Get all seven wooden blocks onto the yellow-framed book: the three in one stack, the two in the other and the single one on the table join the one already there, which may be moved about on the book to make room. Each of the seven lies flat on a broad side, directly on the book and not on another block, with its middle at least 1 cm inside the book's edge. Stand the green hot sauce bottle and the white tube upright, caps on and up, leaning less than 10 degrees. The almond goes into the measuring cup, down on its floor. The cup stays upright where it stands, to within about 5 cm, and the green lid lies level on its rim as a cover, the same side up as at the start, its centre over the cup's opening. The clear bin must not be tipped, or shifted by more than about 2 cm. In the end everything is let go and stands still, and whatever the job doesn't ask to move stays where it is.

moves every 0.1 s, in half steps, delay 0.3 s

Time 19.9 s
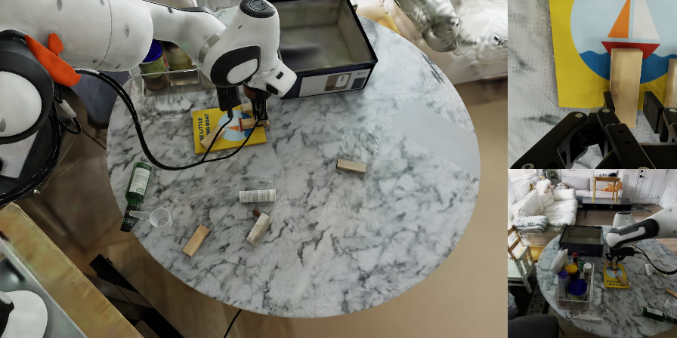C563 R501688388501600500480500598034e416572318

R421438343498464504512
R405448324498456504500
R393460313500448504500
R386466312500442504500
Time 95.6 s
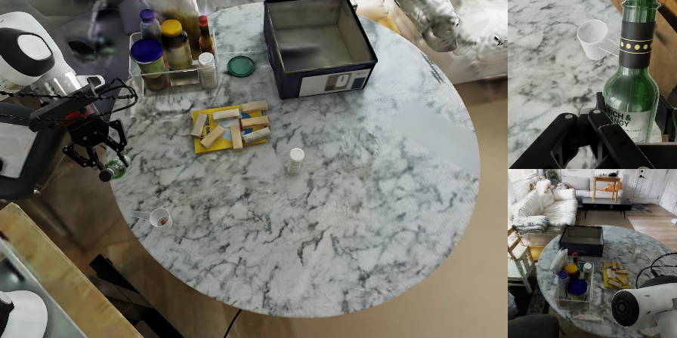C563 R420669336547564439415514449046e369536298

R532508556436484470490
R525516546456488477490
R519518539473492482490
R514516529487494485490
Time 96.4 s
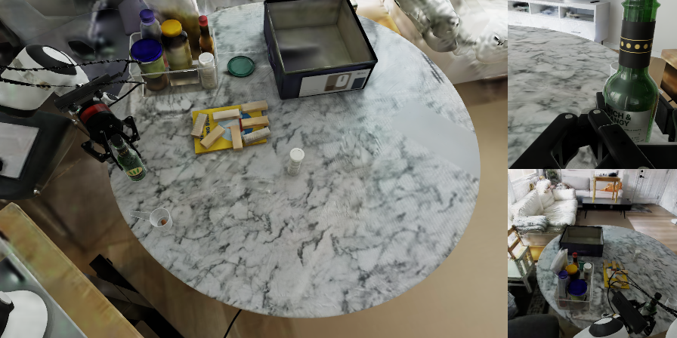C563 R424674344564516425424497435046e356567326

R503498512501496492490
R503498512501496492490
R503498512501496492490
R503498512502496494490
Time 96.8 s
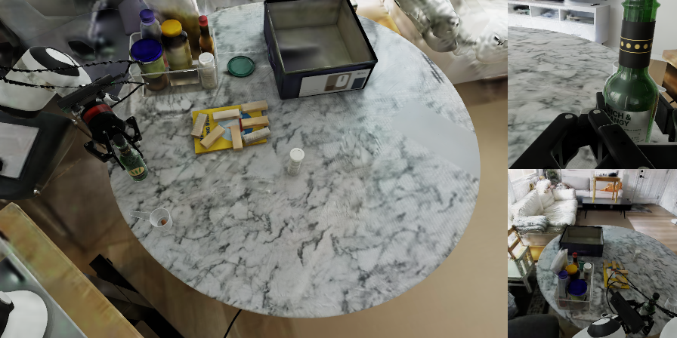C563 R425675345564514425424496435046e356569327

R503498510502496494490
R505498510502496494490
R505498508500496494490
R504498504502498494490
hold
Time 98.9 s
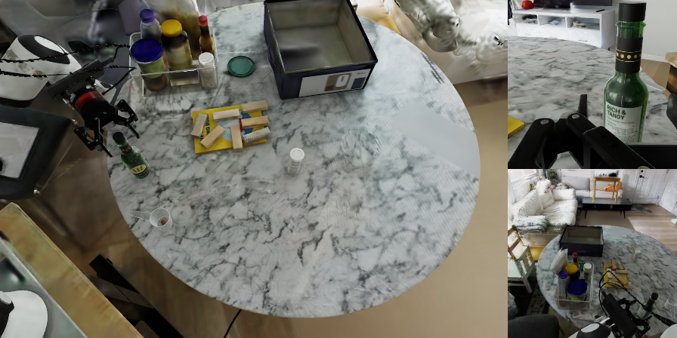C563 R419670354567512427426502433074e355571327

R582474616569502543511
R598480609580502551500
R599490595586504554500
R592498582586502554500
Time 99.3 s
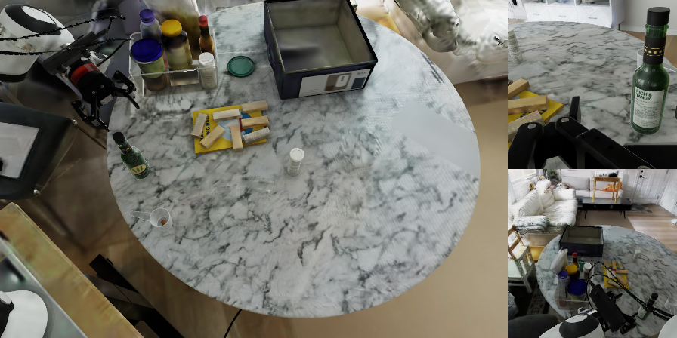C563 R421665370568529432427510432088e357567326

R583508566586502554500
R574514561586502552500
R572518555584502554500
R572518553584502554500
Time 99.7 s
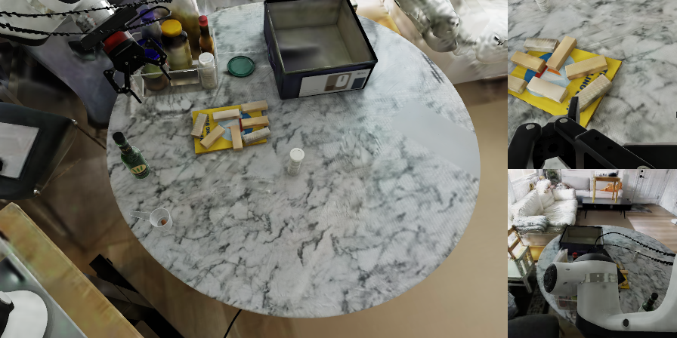C563 R440662388555568452423521440088e371555320

R576518553584502554500
R582516554584502552500
R592516554582504550500
R602518555582504550500
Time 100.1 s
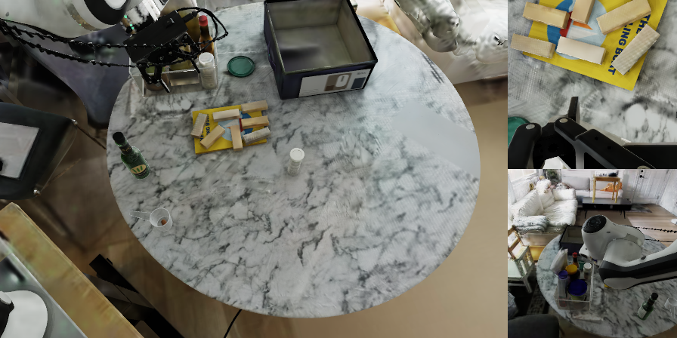C563 R454664398533594487414524454088e385547312

R618524552580504549500e667556456
R636536555575504547500
R642548546565506540500
R637558538557504534500
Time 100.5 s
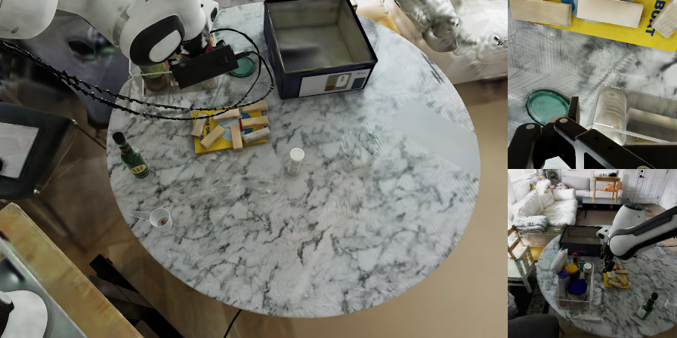C563 R466666404507597522407515465088e401547306

R601564541542502523500
R567564547531500516500
R527566572519498507500
R500568592512498501500
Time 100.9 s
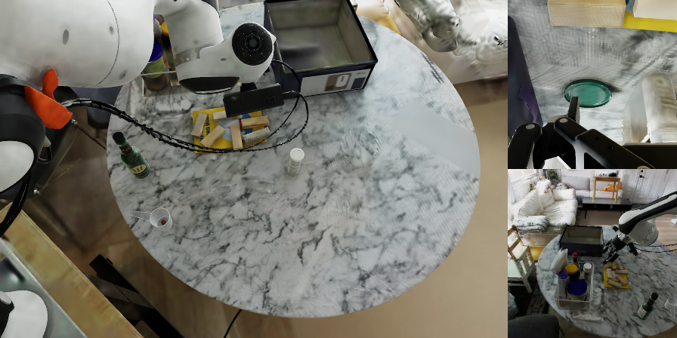C563 R488670407486582555404501473088e426558298

R487572603508498499500
R485576605
R492572589
R503568570
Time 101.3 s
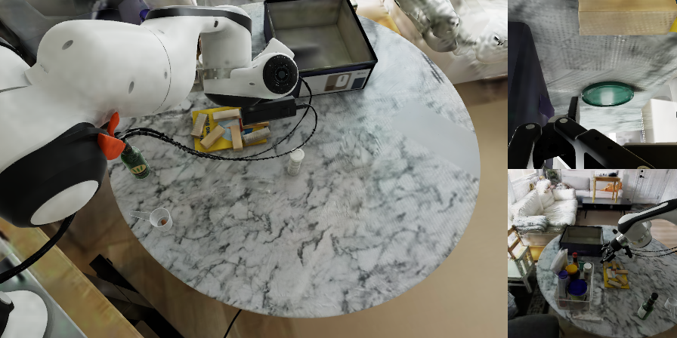C563 R493678414481576562404498473088e434571299

R513554541498502494500
R518540521498502494500
R517530509498502494500
R512524501498502494500
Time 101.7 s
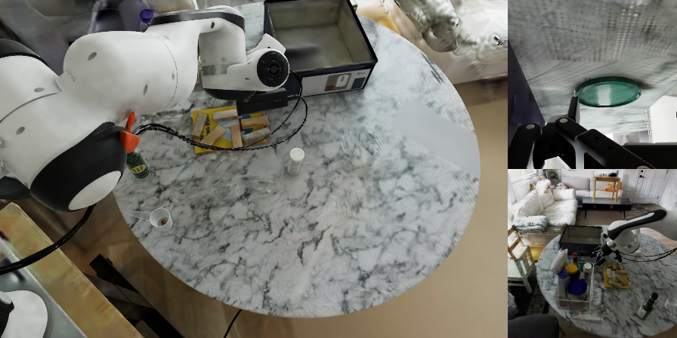C563 R489684427479574564404497472088e434582306

R508522499496502494500
R506524498496502494500
R504522500496502496500
R502518502
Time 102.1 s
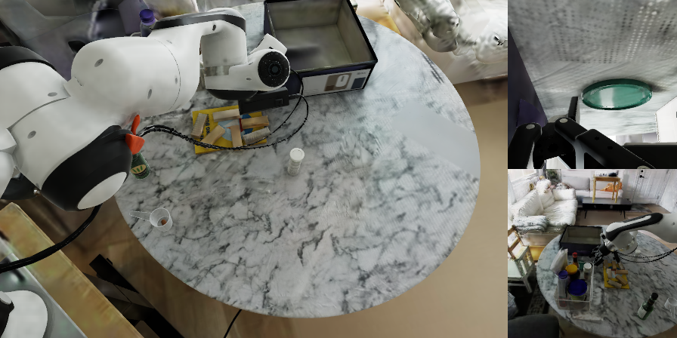C563 R490686429480574565404498472088e434585308

R502510502
R504504502
hold
R502496498
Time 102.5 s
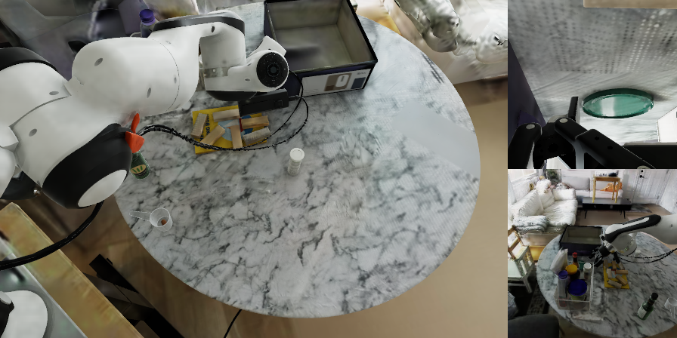C563 R490689429481575563404499472088e433586309

hold
hold
hold
hold
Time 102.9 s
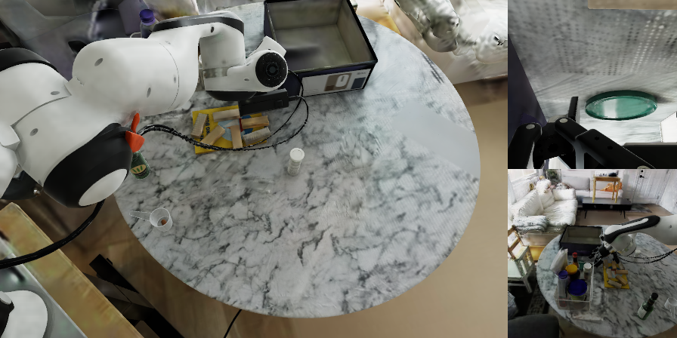C563 R491689429482575563404499473088e433587309

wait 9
R495508508
R491516519502502500500
R490522529502504500500
R489530537504506500500
R493532541504506500500
R497528542504504500500
R503522544
R507518544
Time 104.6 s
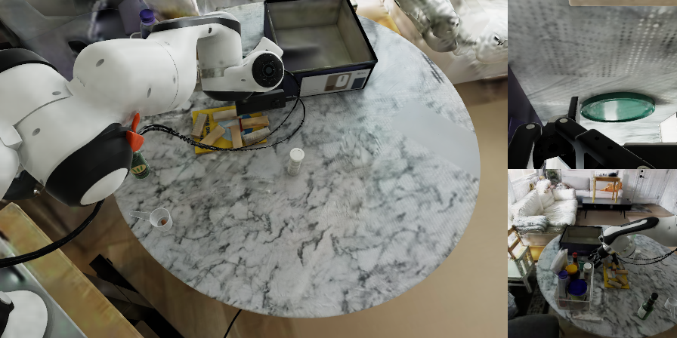C563 R489691431482575564403499474088e433588310

R503516546
R501514546
R499512546
R499512546
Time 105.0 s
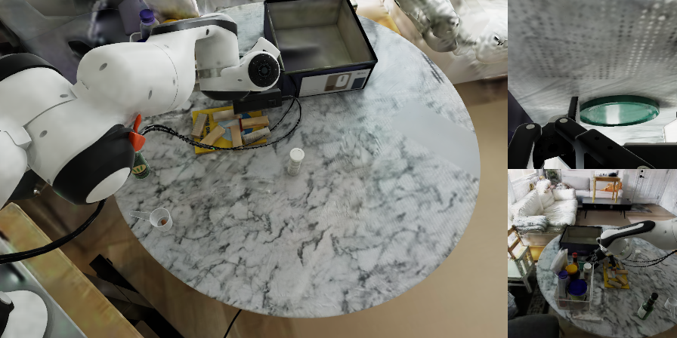C563 R487693434482574565403498475088e432592312

R497512546
R497512546
R495512544
R495512544
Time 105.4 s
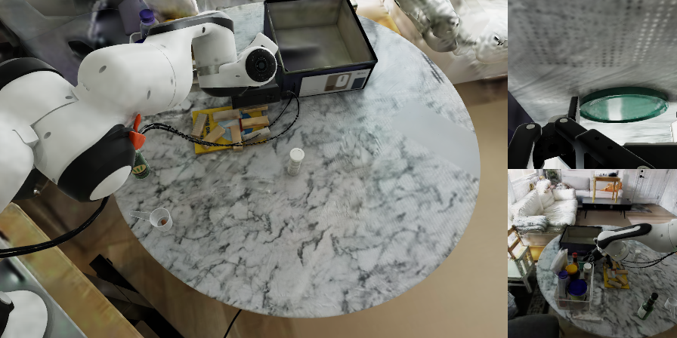C563 R487693439483574565403499476088e430596314

R494512534
R496512526
R497512518
R499510514
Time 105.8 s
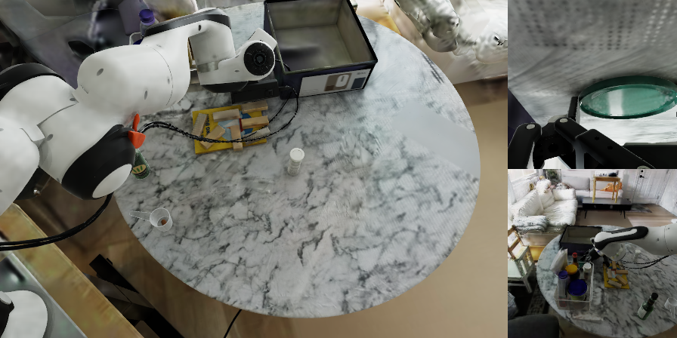C563 R486693443484574565403499477088e429600317

R499510512500498500460
R499506510500498498460
R501508508500500498460
R502508504500500498460
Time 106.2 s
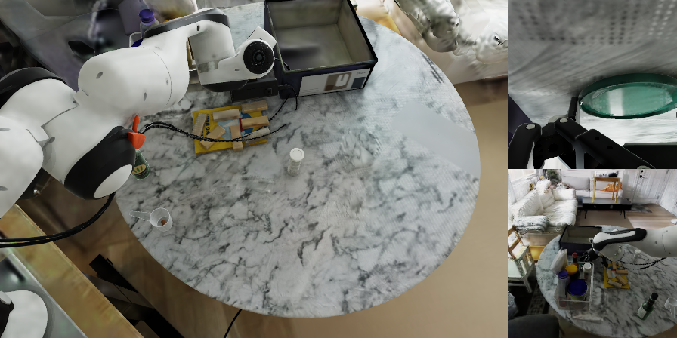C563 R486694445484574565403499477088e428603318

R502508504500500498460
R502508502
R502508502
R502508500
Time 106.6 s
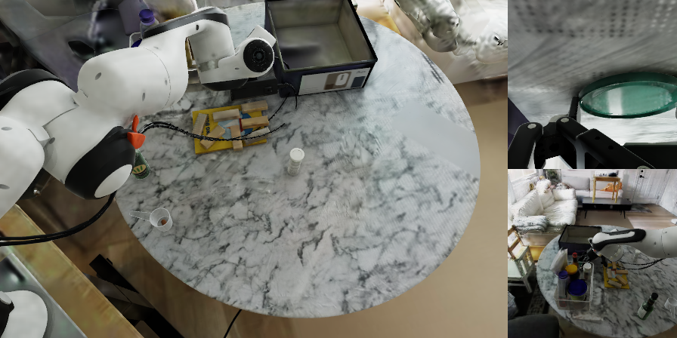C563 R486694446483574565403499476087e427604318

R502508500
R502508500
R502508500
R502508500
R502508500
R502508500
R502508500
R502508500
R507502485
R512494471
R517488455
R520480440
R526458420
R527438406
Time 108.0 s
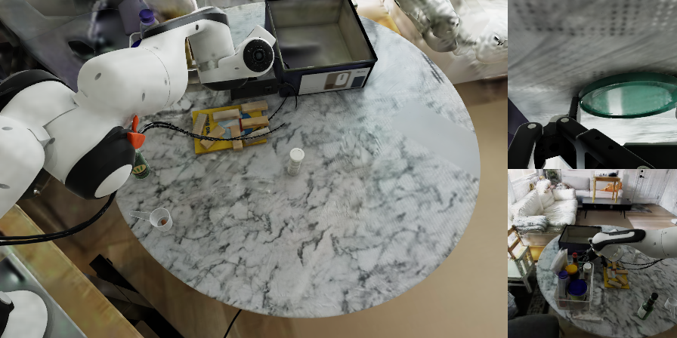C563 R486694446483574565403499476087e427604318

R525416394
R520398384502496498490
R508400357502490496490
R494412332500486496490
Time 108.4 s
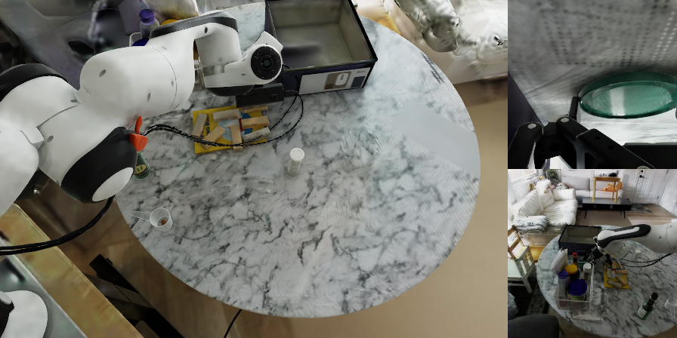C563 R491692438484575565403498477087e431596314

R473426309498480496490
R451434295498478498490
R431440292498474498490
R417442295498472496490
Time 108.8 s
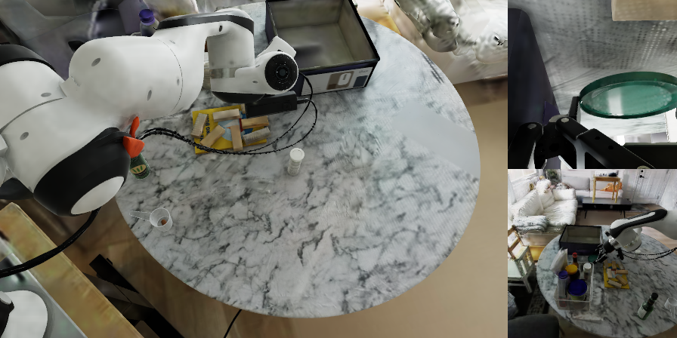C563 R497683421483575564403499475087e435580304

R408446300500468496490
R402446304500468494490
R396450309502468494490
R395452313502468494490
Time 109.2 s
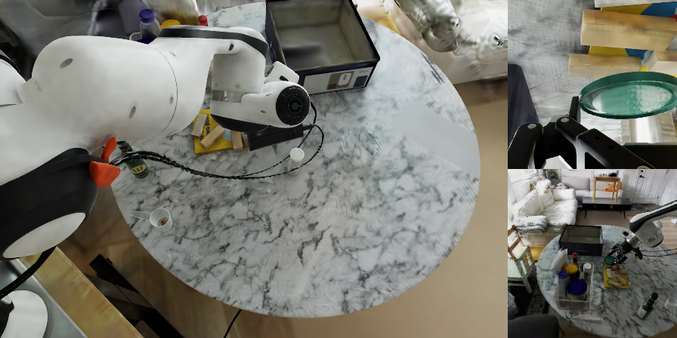C563 R493678393475575561407498464087e436563289

R391454317504468496490
R389458321504468494490
R387462323504468494490
R385466326504470494490
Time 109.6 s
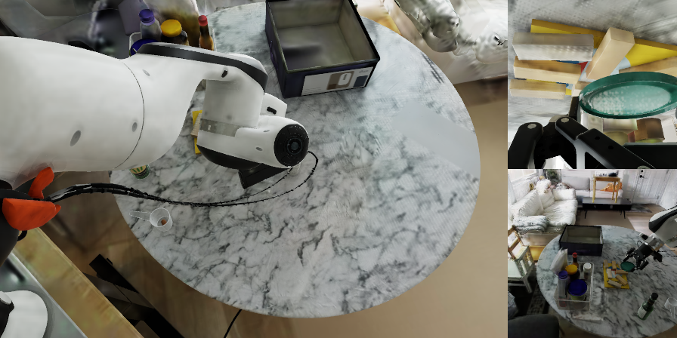C563 R482676367465575555413496450087e431550277

R380472328504470494490
R374478332503472492490
R371486351505476492490
R368492367505478492490
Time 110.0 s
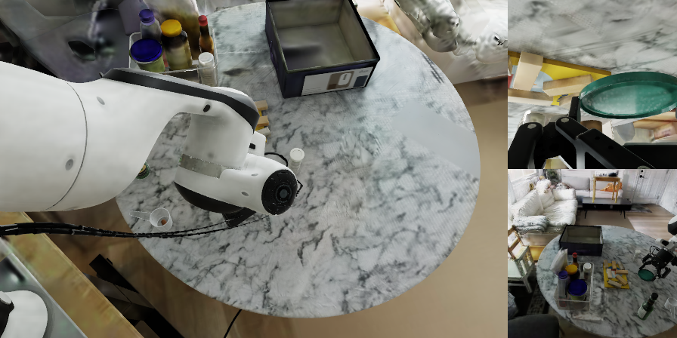C563 R468674343456574551421496438087e423541269

R385498402503482492490
R405502429503486492490
R435506456503490490490
R462510473503494490490
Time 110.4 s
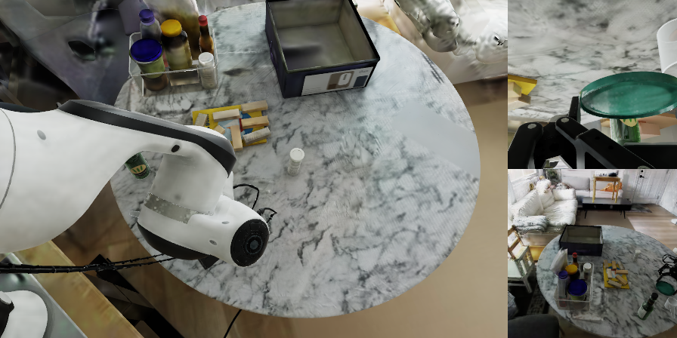C563 R454674324451573548428496431087e415535264

R483516481503496488490
R495520486503498488490
R499516492503500488490
R502510494503500490490
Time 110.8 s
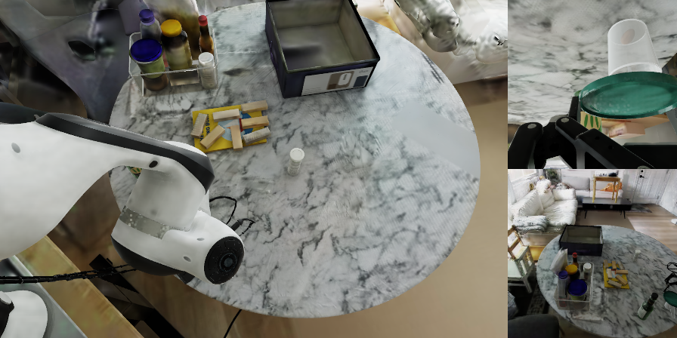C563 R441677316447572545431495427087e412532264

R502506496503500490490
R502502498505500490490
R502500498505500490490
R502498498505500490490
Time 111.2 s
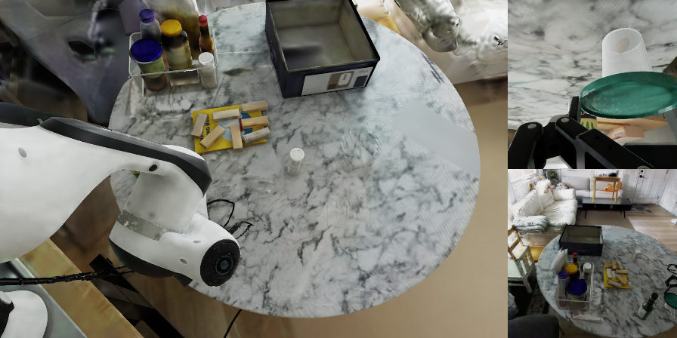C563 R441679315448573545432495427087e412533264

R500498496503500492490
R500496496502500494490
R500492498
R500490498
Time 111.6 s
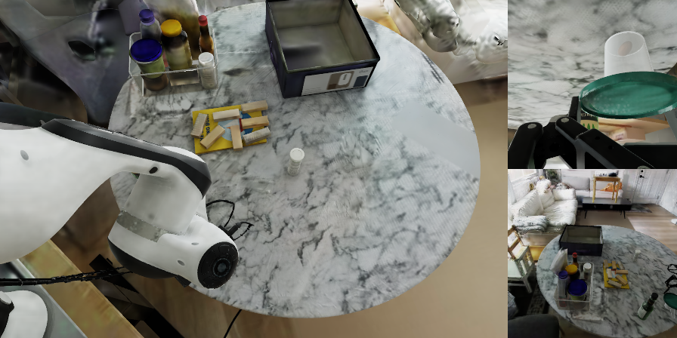C563 R441680315449573546431498427087e412533264

R500492500
R500494500
hold
hold
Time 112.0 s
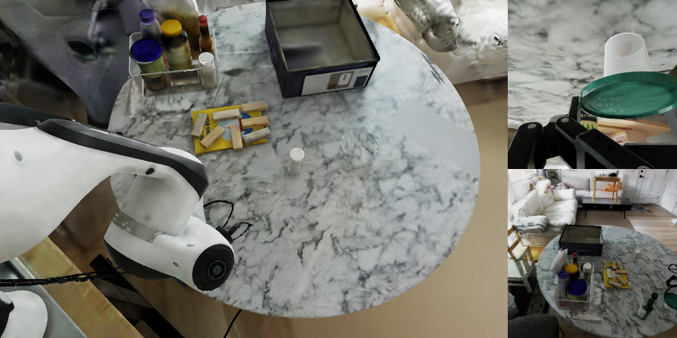C563 R441680315451574546431500427087e411532264

hold
hold
R500506502
R500512502
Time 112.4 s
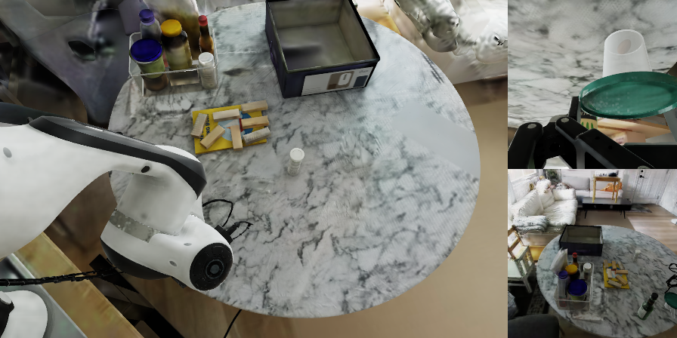C563 R441679315451574546431500427087e410532263

R500516502
R500520502
R502518502500500502514
R502516504
R502514504
R504512504
R504512504
R504510506
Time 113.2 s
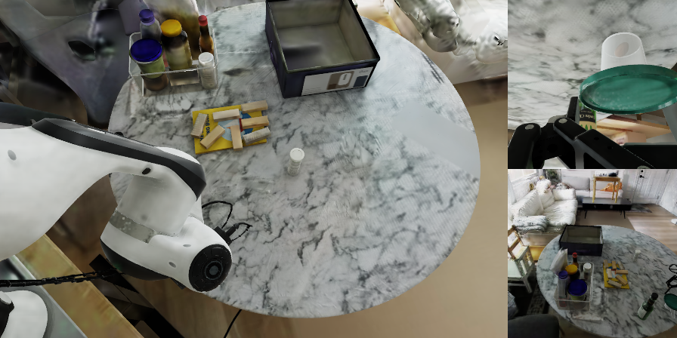C563 R441680314451574546431500427089e411532263

R504508506
R506504506
R504502504
hold
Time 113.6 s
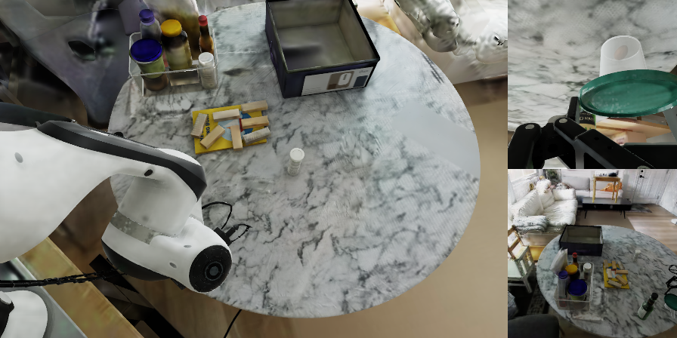C563 R440681314451574546431499428089e412533263

hold
hold
R498490498
R498480498
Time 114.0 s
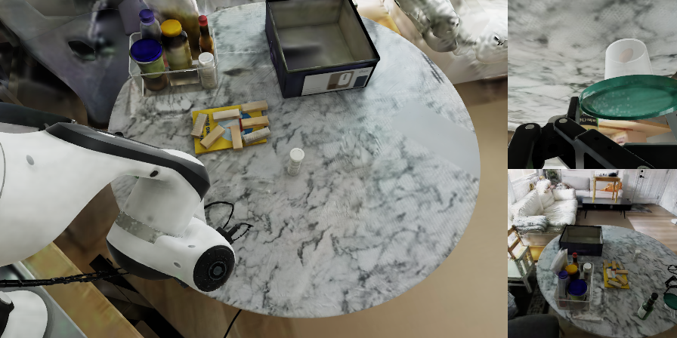C563 R441682315451574546431500427089e413533263

R498470498
R498462498
R496434498
R492410497
R492386495
R491370491
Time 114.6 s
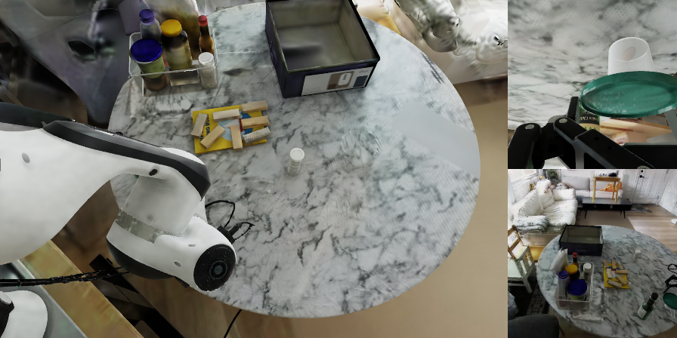C563 R442680315451574547431501427089e412533263

R489384485494502500500
R484404479492502501500
R480438477492502503500
R478466475492502505500
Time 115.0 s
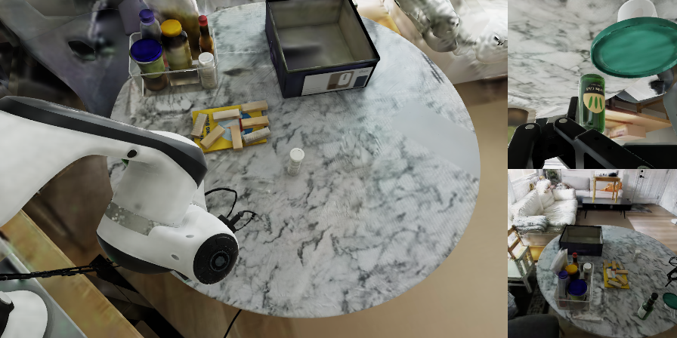C563 R443668318451573548432503427089e402529263

R478484477492502507500
R479492479494502506500
R480492479494502506500
R483492481494502506500
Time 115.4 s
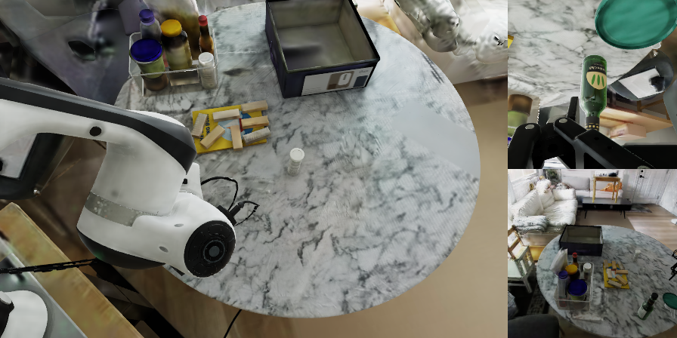C563 R444659318452574548432504427089e393526263

R487490485494502504500
R491490489
R496492494
R498496498
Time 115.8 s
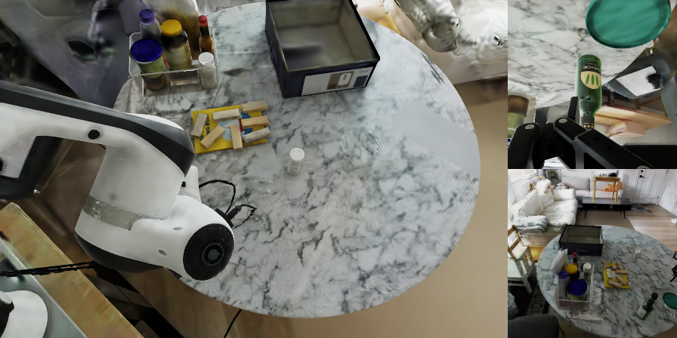C563 R442659316451573547432501427089e393526263

hold
hold
hold
hold
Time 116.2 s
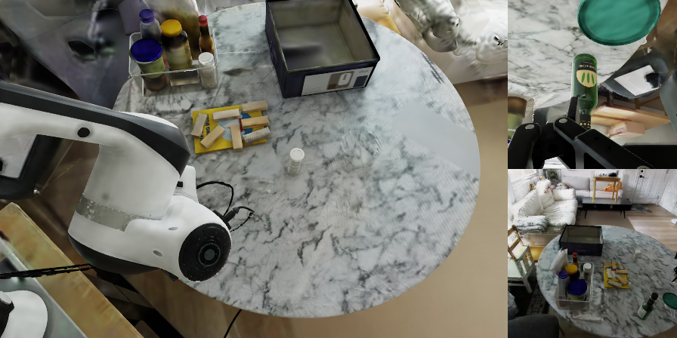C563 R441657315451574546431500427089e391525263

hold
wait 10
R504500502
R504500502
R504500502
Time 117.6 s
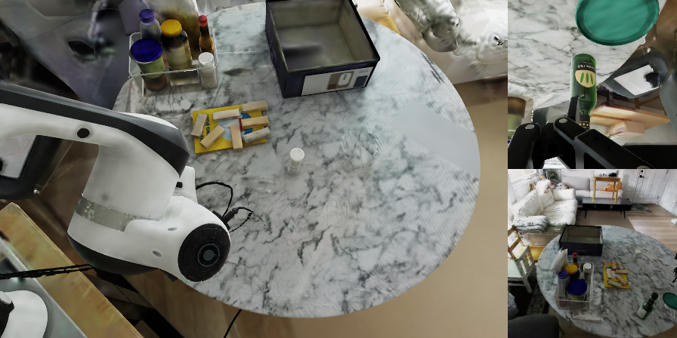C563 R441658315451574546431499427089e391525263

hold
hold
hold
hold
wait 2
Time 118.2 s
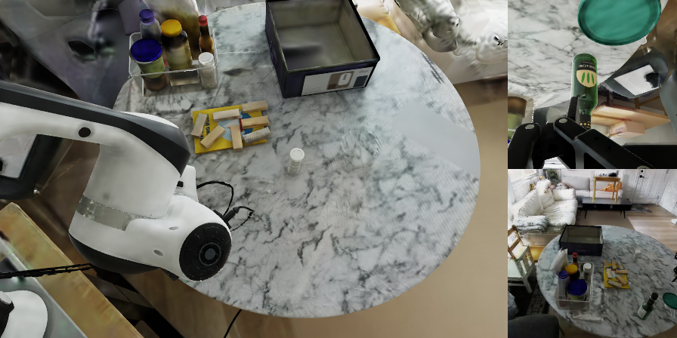C563 R441658315451574546431499427089e391525263

hold
hold
hold
hold
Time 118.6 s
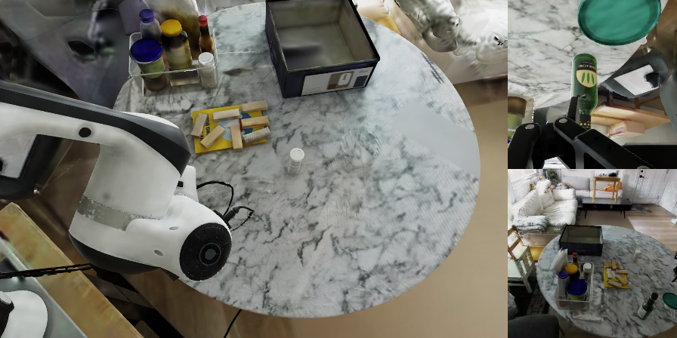C563 R441658315451574546431499427089e391525263

hold
hold
hold
hold
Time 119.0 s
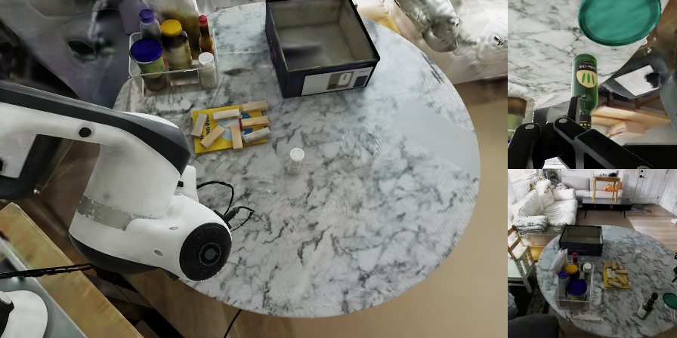C563 R441658315451574546431499427089e391525263

done
